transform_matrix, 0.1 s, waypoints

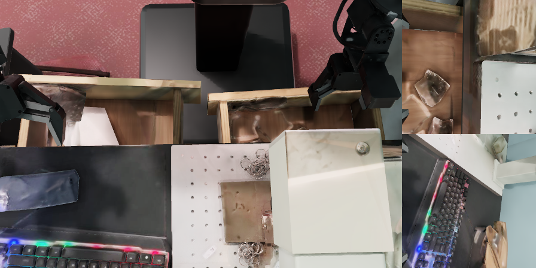R 256 -322 153, 78 23 -58, 27 -96 -2, 107. L 131 216 -52, 47 0 -88, 1 -100 0, 92. Camera 323 -71 694, -19 0 -98, 2 100 0
right matrix: 0.559 0.272 0.783 0.256 0.141 -0.962 0.234 -0.322 0.817 -0.021 -0.576 0.153; gripper: 0.107
left matrix: 0.883 0.012 0.470 0.131 0.012 -1.000 0.003 0.216 0.470 0.003 -0.883 -0.052; gripper: 0.092

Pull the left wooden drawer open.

left matrix: 0.937 0.049 0.346 0.122 0.047 -0.999 0.014 0.213 0.346 0.003 -0.938 -0.118; gripper: 0.090
